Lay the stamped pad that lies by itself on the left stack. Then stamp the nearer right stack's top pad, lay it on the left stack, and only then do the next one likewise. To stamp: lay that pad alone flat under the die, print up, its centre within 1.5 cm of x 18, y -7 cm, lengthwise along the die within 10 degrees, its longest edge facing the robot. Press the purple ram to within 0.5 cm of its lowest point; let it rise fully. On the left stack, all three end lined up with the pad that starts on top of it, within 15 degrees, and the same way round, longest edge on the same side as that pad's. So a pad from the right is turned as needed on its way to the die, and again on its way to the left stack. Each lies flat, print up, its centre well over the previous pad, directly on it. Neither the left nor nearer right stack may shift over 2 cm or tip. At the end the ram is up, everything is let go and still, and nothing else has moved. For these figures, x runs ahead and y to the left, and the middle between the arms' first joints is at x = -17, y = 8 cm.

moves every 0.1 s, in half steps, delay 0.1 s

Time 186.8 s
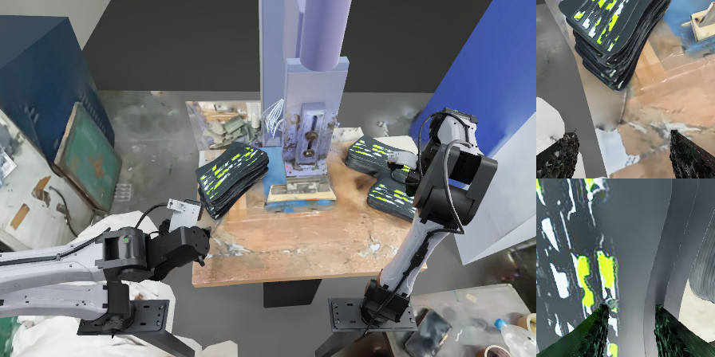C554 R605695377495599490549511587026 L459676338519566573597501475062

R499496498498500501489
R499496498
R499496498
R499496498
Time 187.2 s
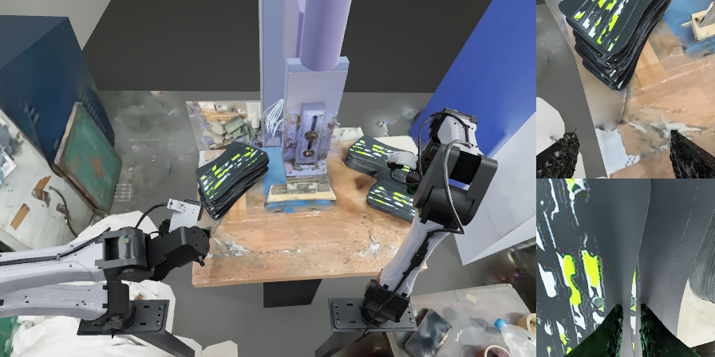C554 R605695377495599490549511587015 L459676338519566573597501475062

R499496498
hold
hold
R502498501
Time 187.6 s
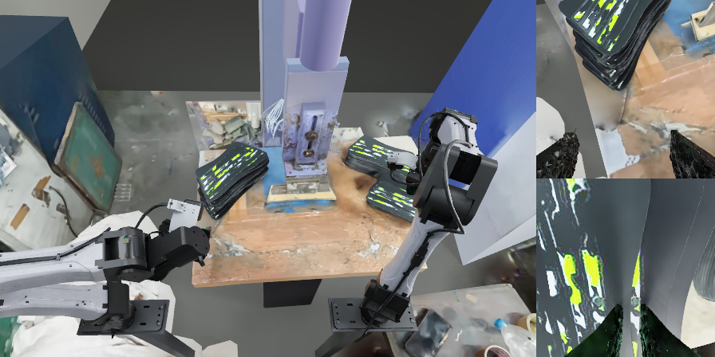C554 R605695376494599489549513586015 L459676338519566573597501475062

R503498503
R503498503
R503498503
R503496503
R503496503
R501496504
R501496504
R501496504
R503496503
R503496503
R503496503
R503496503
R503496503
R503496503
R501496504
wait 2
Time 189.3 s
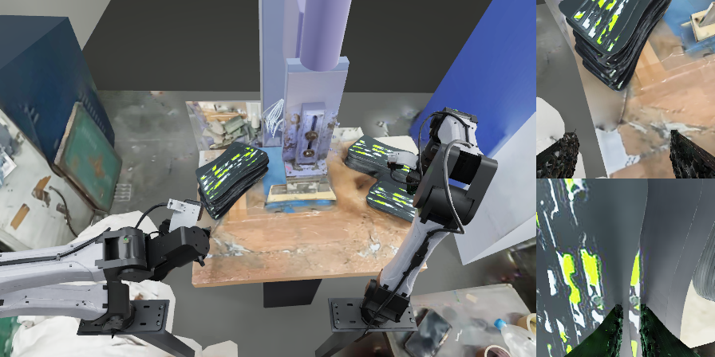C554 R605694377494599489549513586015 L459676338519566573597501475062

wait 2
R502486501
R501470504
R499460498509502489506
R494458487517506479506
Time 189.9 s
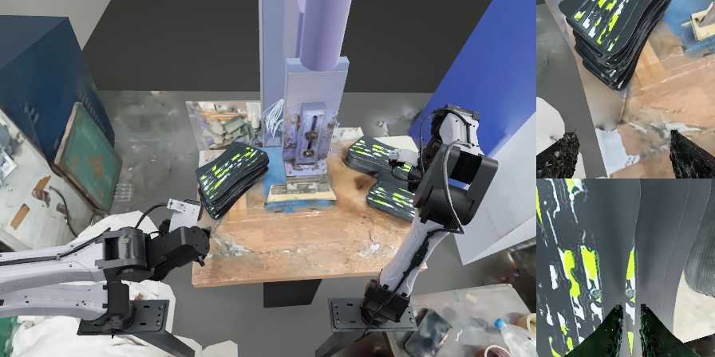C554 R606691378495599490549511586017 L459676338519566573597501475062

R488460472524508468511
R487452475536508457508
R490458478544508450508
R494472477546510448505
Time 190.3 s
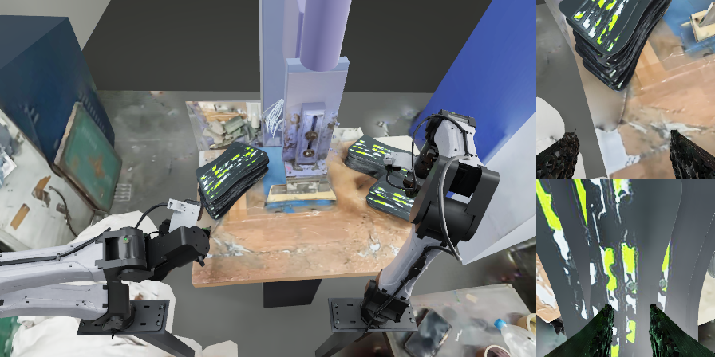C554 R600687370507600499552497585029 L459676338519566573597501475062

R493482473546514448507
R492482471548514447505
R492478471550516449507
R491474469552516448505
